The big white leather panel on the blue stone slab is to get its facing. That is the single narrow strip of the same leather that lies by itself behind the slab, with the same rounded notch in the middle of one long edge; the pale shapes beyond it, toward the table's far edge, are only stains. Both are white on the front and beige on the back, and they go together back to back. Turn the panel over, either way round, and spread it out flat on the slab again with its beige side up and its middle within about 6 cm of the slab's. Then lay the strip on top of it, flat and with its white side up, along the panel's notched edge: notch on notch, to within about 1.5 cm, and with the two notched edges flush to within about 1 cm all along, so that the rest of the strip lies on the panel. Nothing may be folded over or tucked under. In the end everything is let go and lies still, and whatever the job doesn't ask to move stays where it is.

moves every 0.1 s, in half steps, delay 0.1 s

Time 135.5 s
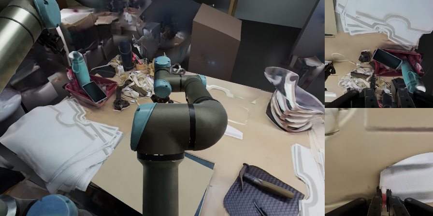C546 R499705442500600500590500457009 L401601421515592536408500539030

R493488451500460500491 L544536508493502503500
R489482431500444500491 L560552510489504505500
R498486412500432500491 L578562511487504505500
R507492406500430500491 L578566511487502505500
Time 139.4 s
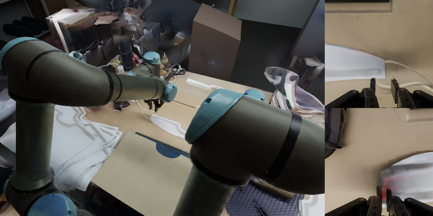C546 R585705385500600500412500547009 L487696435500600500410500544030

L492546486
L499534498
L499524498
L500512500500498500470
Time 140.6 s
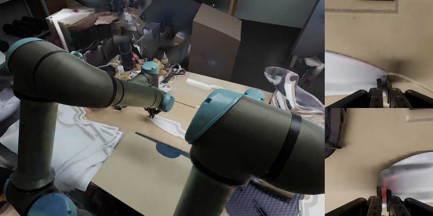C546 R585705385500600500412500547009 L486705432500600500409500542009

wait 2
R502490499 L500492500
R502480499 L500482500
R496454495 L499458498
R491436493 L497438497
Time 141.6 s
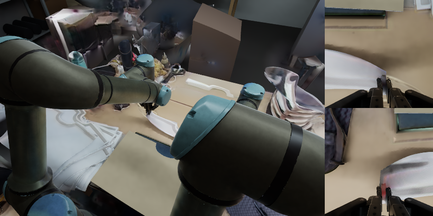C546 R578693378500600500413500549009 L480694428499600500410499544009

R442490455500506500491 L443488467
R461492468 L460490477500504500491
R484496487 L484494492
R493500494 L491496495
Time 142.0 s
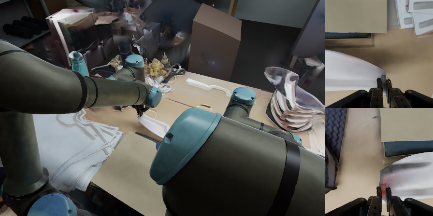C546 R568691370500600500414500551009 L471691423499600500412499547009

R501500502
hold
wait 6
R493500488 L495500489
R488500477 L490500480
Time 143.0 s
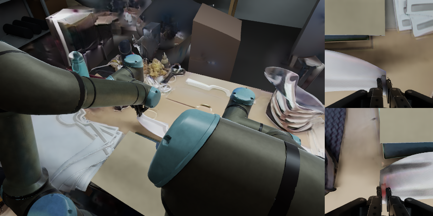C546 R567691370500600500414500551009 L470691422499600500412499547009

R472500449500502500491 L476500453
R463500431 L467500436
R454500415 L458500418499502498491
R455500412 L458500418
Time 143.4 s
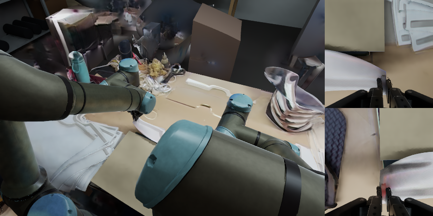C546 R562691361500600500415500552009 L465691413499600500412500547009

R456504414502502499491 L458506420
R458508418 L461510427
R472520449 L476522453
R487528475 L492528480
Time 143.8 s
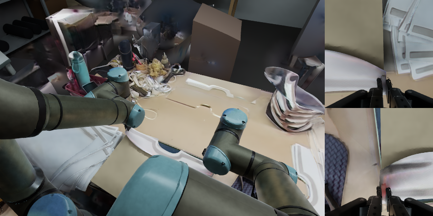C546 R554692346500600500415500553009 L458692399500600499412500548009

R498526496 L501526497
R498520496 L500520500
R499508498 L500510500
R499506498 L500506500
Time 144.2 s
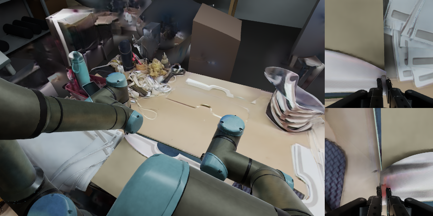C546 R553696344500600500415500553009 L457696398500600500412500548009

L500500500
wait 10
R500498500
R500498500500500500516 L500500500501502502516
R500498500500500500516 L500500500501502502516
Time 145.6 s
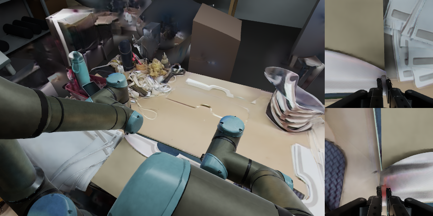C546 R553697344500600500415500553009 L457696398500600500412500548009

R502484499500500500521 L500486500500502500521
R502470499500500500513 L500470500499500498512
R517430495 L485430506502500499505
R532402489 L469400513
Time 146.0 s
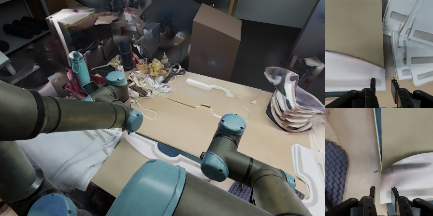C546 R553693343500600500415500553030 L457693398500600499413500548030

R564384476 L438386528
R581392466 L418392536
R574420469 L427422532
R552444479 L450444521
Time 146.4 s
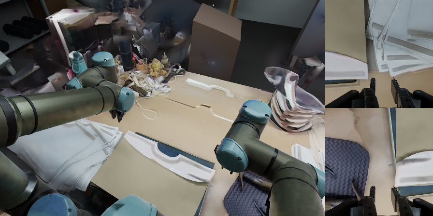C546 R565674339500600500415500553029 L445674403500600500412500548030

R522476491 L480476508
R510488498 L491488504
R498500501
hold
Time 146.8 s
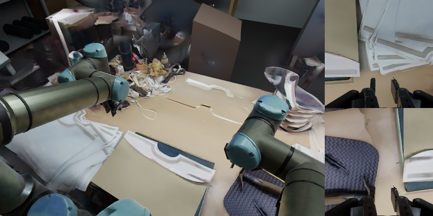C546 R569669337500600500415500553029 L441669405500600500412500548030

hold
hold
hold
hold
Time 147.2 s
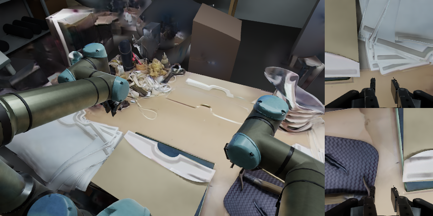C546 R569669337500600500415500553029 L441669405500600500413500548030

hold
hold
hold
hold
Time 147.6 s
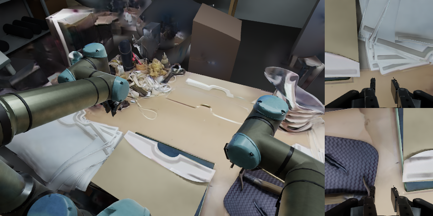C546 R569669337500600500415500553029 L441669405500600500413500548030

hold
hold
hold
hold
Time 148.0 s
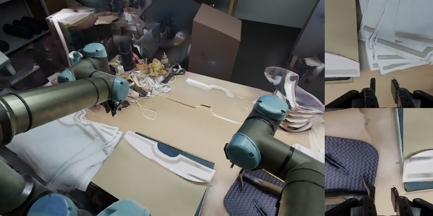C546 R569669337500600500415500553029 L441669405500600500413500548030

done
